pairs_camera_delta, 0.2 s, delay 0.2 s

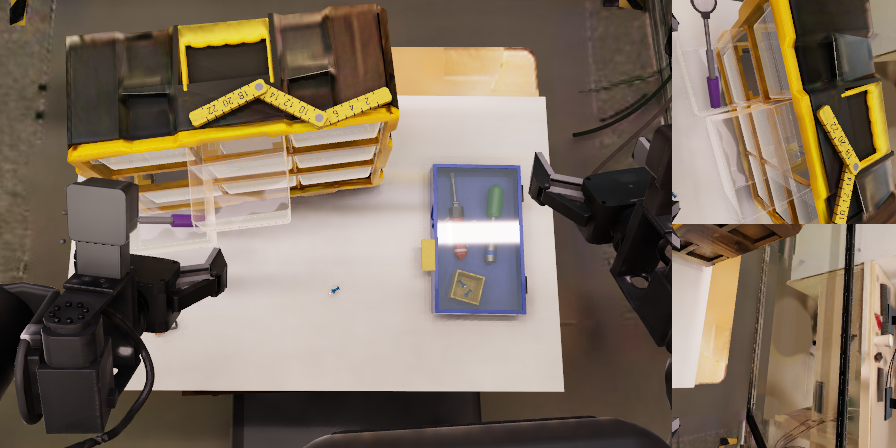R 271 -86 650, -13 -69 71, 99 -14 4, 107. L -181 24 636, 8 -40 91, 99 12 -3, 107. Camera 975, 0 -18 -98

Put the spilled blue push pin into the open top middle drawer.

L: position x=+17 y=+16 z=+31 rotation rx=-1.9 ry=+0.5 rz=+5.3 grip=-49
